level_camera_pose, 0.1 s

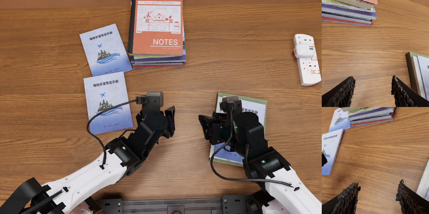R 144 784 233, -47 59 66, 88 37 29, 43. L 13 778 256, 37 57 74, 91 -37 -17, 43. Camera 897, 0 95 32, 100 0 0
R536696308453559566588537529043 L503694314537557574591463483043

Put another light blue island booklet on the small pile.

R524698314458560569590537522043 L489699314534559573592463487043
